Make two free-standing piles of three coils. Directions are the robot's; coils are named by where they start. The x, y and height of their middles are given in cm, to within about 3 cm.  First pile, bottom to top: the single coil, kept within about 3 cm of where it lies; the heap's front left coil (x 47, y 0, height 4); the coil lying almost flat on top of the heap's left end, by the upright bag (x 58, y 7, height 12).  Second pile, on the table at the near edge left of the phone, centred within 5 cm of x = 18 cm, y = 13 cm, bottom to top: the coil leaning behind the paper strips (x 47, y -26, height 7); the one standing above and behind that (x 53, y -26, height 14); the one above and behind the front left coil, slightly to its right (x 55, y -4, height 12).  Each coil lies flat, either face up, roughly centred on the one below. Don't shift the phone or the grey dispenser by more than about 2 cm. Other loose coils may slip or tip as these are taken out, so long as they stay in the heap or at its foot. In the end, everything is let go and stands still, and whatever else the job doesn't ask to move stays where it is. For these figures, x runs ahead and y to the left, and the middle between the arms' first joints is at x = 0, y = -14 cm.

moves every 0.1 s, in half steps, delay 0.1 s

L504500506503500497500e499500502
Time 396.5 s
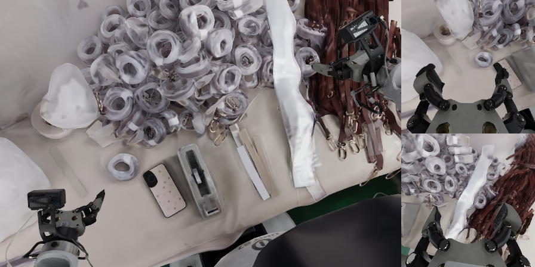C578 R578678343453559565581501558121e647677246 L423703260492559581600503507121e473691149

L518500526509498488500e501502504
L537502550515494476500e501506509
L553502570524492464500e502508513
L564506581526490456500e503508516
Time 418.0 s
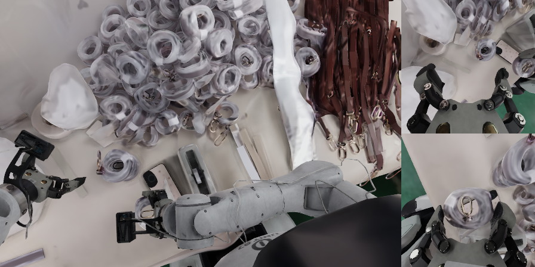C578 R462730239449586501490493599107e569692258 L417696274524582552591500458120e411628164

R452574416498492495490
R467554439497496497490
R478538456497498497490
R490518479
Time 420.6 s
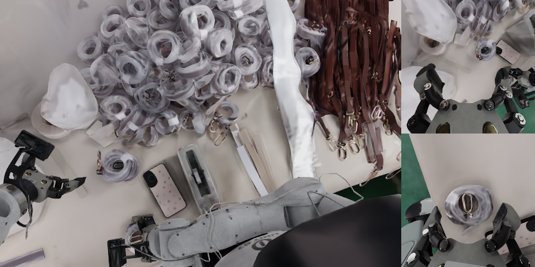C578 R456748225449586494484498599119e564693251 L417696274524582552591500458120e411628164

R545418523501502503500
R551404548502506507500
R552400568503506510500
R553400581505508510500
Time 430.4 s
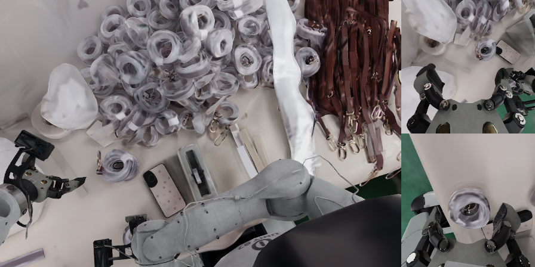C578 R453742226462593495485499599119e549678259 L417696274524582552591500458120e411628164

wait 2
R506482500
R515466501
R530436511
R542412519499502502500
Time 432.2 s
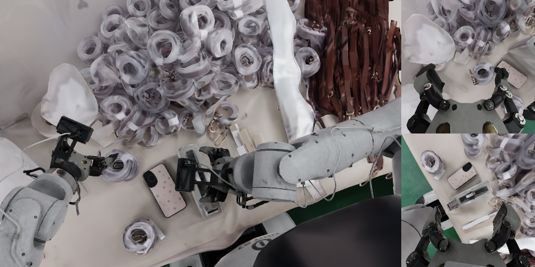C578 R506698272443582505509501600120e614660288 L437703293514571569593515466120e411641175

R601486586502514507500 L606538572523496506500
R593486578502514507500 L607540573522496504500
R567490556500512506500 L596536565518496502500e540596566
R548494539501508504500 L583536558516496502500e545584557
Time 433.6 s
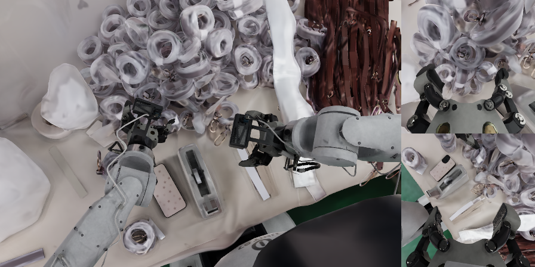C578 R526695290439578511519501598120e642652276 L466714316508551586593526476120e421668195

L496532558508502490500
L499528551504500495500
L496518539
L501510528
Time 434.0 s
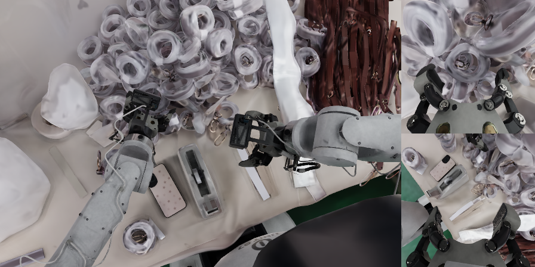C578 R526695290439578511519501598120e642652276 L466720325511547587595522476120e426672200

L503510522
L500506513500500500460
L500502506500500500460
L499500502500500500462
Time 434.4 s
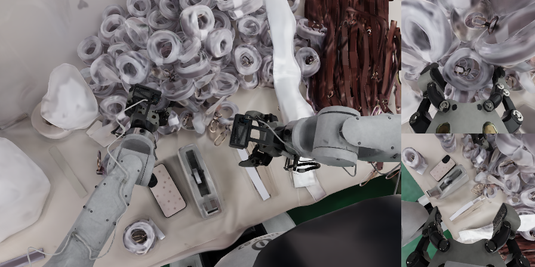C578 R526695290439578511519501598120e642652276 L466721329511547588595522476109e428674203

L499500502500500500462
L499498502500500500462
hold
L492494493
L484488486
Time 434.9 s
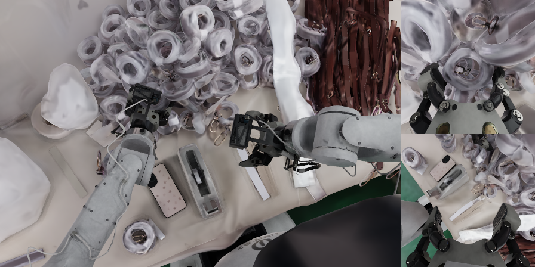C578 R526695290439578511519501598120e642652276 L466721329511547587595522476109e427673202

L467478469
L457470459500502500490
L462464429493510502490
L479458405486520503490
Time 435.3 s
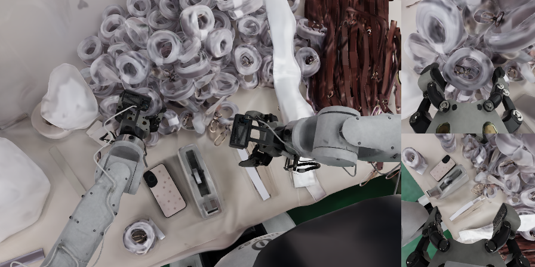C578 R526695290439578511519501598120e642652276 L460717322513548587594522474109e422668195

L489450383482528508490
L491448373481530510490
L492460365479532510490
L493474361477534511490
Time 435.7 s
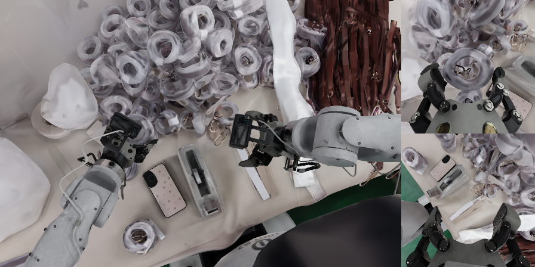C578 R526695290439578511519501598120e642652276 L458709298526560575586521453109e413651180

L493496361474536512490
L495510362475536510490
L494524359475534510490
L496532358474534512490
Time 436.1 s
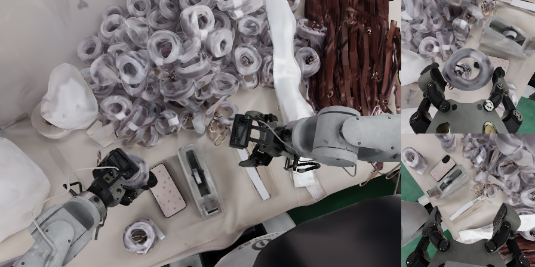C578 R526695290439578511519501598120e642652276 L457709270539574555569516430109e411632166

L501542362478530509490
L504548365481524506490
L507556375484516503490
L511556387489510502490
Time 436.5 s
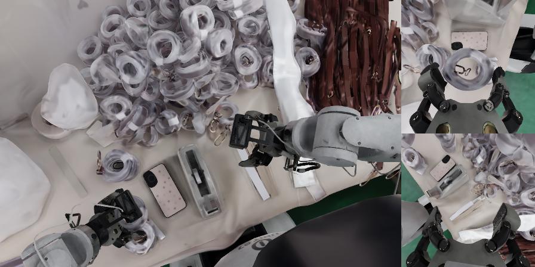C578 R526695290439578511519501598120e642652276 L456717244543583536553510416109e413619159

L511544417494504500490e506466502
L511530440e502476505
L507516469
L505506487
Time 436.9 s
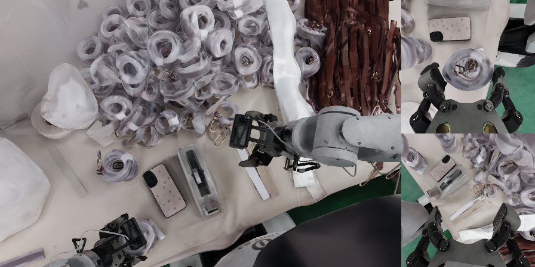C578 R526695290439578511519501598120e642652276 L458725230543584532550507414109e415613158

hold
hold
L503514499493502502490
L503528499489502502490
L503528503494500500490
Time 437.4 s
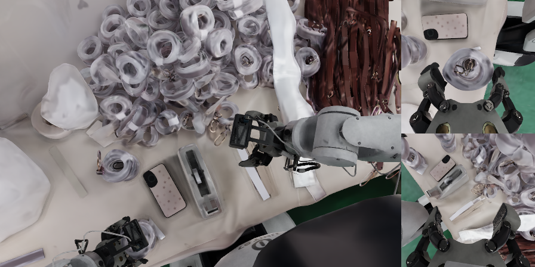C578 R526695290439578511519501598120e642652276 L458728228543586529549504413109e414615158

L501526503496500501490
L500522500
L500518500
L498510499500500500514
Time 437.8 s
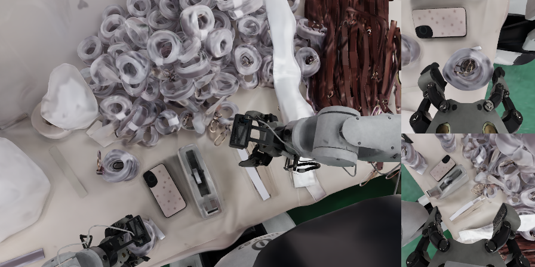C578 R526695290439578511519501598120e642652276 L459732229543586526549502413109e413621160

L498504499500498500513
L500502500500500500511
hold
hold
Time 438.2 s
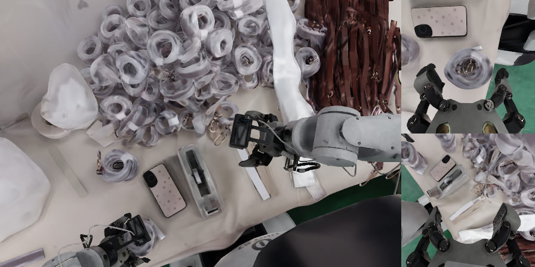C578 R526695290439578511519501598120e642652276 L458733229543586526549502413120e413621160

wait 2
L491486495
L484470490
L471444485
L462424482503500499500
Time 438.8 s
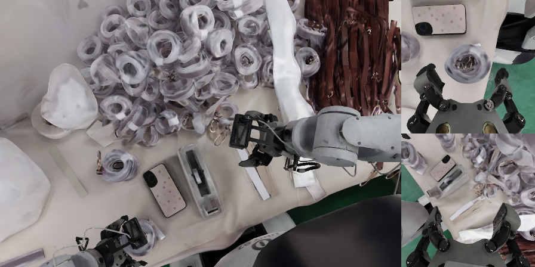C578 R526695290439578511519501598120e642652276 L456729227543586526549501413120e414616159

L450416480504502495500
L447418481503504492500
L452440487501504496500
L464460493501502498500
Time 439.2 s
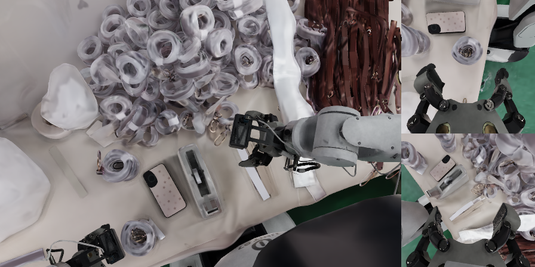C578 R526695290439578511519501598120e642652276 L448714222548584526547500412120e420601155

L484480498
L490492503
hold
hold
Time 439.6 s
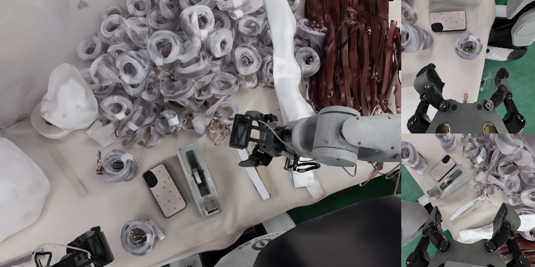C578 R526695290439578511519501598120e642652276 L445710222549583525547499412120e422598154

hold
hold
hold
hold
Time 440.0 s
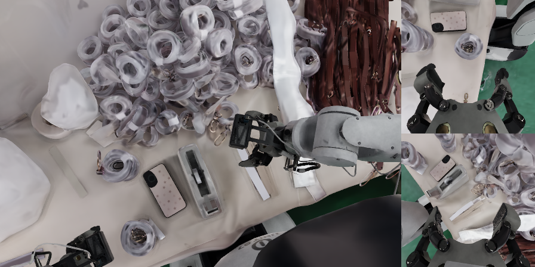C578 R526695290439578511519501598120e642652276 L445710222549583526547500412120e422598154

hold
hold
hold
hold
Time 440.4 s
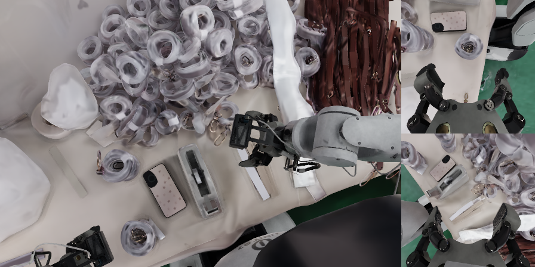C578 R526695290439578511519501598120e642652276 L445710222549583526547500412120e422598154

hold
hold
hold
hold
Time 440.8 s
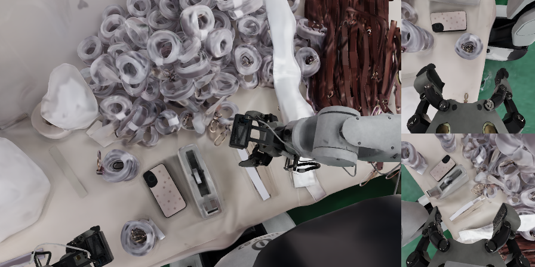C578 R526695290439578511519501598120e642652276 L445710222549583526547500412120e422598154

done
